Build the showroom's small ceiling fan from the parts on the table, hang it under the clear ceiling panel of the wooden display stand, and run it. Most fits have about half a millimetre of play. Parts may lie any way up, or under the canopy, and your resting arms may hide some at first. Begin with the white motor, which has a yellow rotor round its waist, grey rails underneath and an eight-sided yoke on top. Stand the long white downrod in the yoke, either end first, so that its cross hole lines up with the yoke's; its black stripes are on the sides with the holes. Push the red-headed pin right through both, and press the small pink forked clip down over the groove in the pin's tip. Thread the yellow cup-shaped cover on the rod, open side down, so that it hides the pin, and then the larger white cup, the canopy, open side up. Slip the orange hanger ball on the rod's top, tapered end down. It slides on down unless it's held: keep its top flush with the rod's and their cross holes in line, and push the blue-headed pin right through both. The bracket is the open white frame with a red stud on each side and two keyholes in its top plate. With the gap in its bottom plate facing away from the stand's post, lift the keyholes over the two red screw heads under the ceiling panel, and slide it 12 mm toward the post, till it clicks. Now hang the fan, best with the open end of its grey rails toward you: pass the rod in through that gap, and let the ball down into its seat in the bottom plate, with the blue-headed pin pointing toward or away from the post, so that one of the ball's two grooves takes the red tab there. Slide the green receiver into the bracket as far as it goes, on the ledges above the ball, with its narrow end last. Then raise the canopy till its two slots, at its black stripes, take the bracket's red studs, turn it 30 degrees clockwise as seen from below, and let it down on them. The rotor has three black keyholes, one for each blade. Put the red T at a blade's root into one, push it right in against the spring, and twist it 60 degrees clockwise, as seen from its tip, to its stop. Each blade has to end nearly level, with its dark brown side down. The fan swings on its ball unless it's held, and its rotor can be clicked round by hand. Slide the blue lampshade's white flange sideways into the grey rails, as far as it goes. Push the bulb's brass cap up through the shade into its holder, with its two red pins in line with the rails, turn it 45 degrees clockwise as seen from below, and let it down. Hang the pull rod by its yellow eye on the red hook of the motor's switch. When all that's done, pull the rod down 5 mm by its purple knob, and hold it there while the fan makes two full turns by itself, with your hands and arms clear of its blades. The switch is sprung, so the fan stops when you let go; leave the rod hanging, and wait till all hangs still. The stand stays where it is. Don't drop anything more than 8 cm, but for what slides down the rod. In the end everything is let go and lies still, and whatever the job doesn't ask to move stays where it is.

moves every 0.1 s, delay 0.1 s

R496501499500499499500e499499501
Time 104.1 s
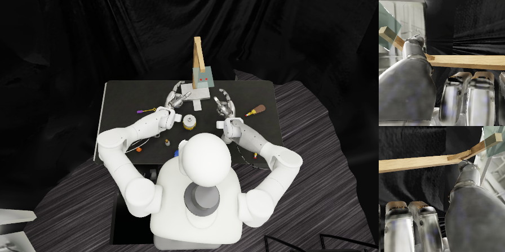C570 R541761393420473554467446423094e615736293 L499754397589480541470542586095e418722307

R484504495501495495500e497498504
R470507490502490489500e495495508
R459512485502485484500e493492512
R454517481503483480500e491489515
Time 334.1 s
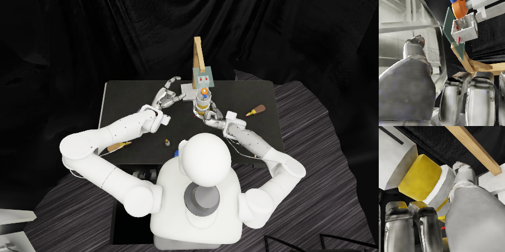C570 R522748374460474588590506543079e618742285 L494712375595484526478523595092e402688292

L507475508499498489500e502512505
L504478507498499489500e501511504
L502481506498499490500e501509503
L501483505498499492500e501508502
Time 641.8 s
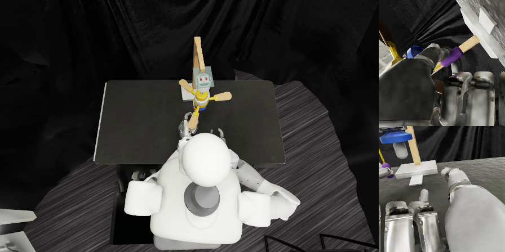C570 R541792352486476596574433494041e616760251 L511795375555528579417504556013e456771263

hold
hold
hold
hold
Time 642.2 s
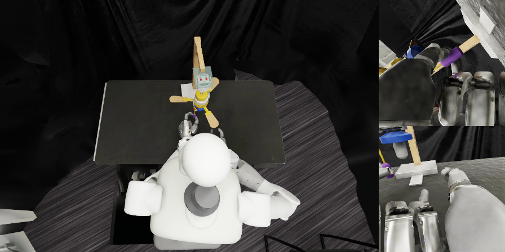C570 R541792352486476596574433494041e616760251 L511795375555528579417504556013e456771263

hold
hold
hold
hold
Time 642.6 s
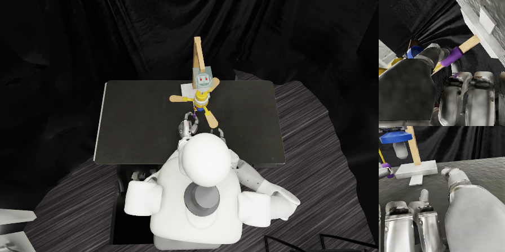C570 R541792352486476596574433494041e616760251 L511795375555528579417504556013e456771263

hold
L500500500500500500537
L500500500500500500537
L500500500500500500523
hold
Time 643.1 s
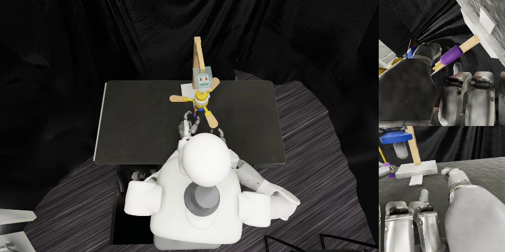C570 R541792352486476596574433494042e616760251 L511795375555528579417504556043e456771262

hold
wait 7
L495500497
L490500495
L488502495
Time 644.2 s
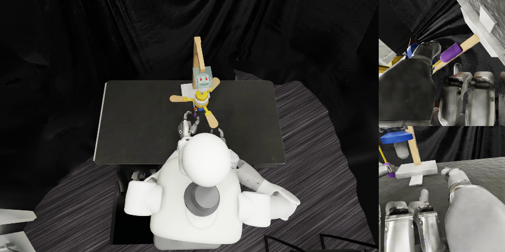C570 R541792352486476596574433494042e616760251 L510794374555528579417504556045e455771262

L490501495
L492500495e497500491
L493500496e498500492
L494501496
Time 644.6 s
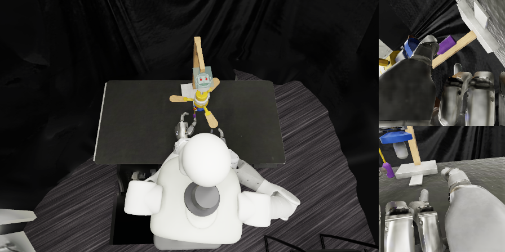C570 R541792352486476596574433494042e616760251 L505794372555528579417504556045e452771258

L493501497
L494500497e504501489
L495500497e505501489
L496500497
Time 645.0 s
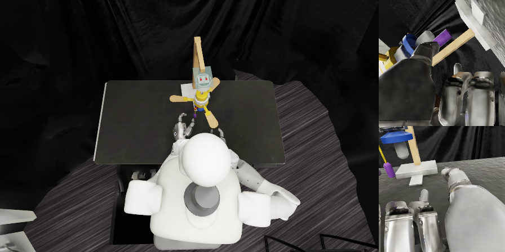C570 R541792352486476596574433494042e616760251 L503795371555528579417504556045e452771255

L496500498
L496501498
L496500498
L497500498
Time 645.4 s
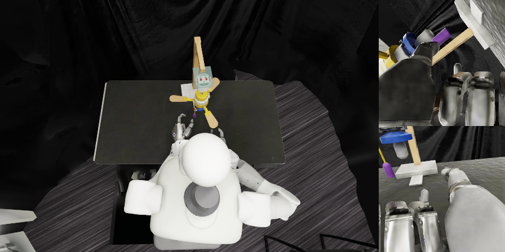C570 R541792352486476596574433494042e616760251 L501794370555528579417504556045e451771253

L497501498e506501491
L496500498e508501490
L497500497
L497500498
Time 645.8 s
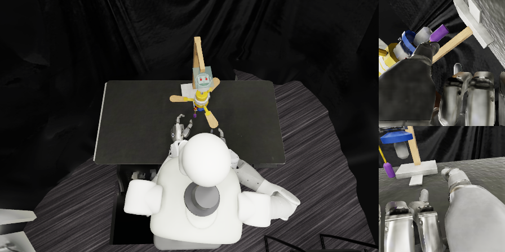C570 R541792352486476596574433494042e616760251 L499795369555528579417504556045e452771251

L497500498
L496500498
L497500498
Le504500496
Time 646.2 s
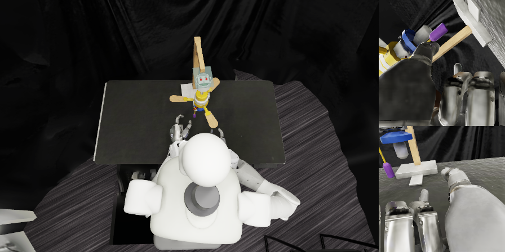C570 R541792352486476596574433494042e616760251 L498794368555528579417504556045e452771249

Le505500496
hold
hold
hold
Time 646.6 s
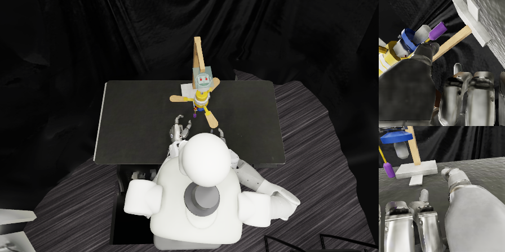C570 R541792352486476596574433494042e616760251 L498795368555528579417504556045e452771249

hold
hold
hold
hold
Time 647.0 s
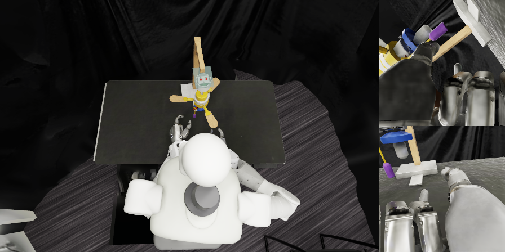C570 R541792352486476596574433494042e616760251 L498794368555528579417504556045e452771249

hold
hold
hold
hold
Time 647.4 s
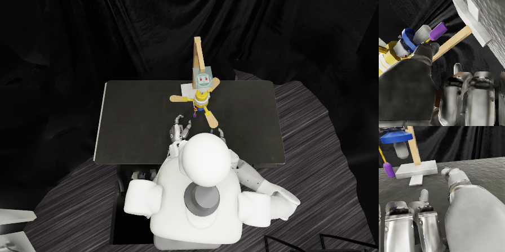C570 R541792352486476596574433494042e616760251 L498794368555528579417504556045e452771248

hold
hold
hold
hold
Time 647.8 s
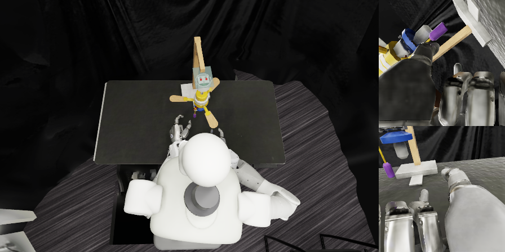C570 R541792352486476596574433494042e616760251 L498794368555528579417504556045e452771248

hold
hold
hold
hold
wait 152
done
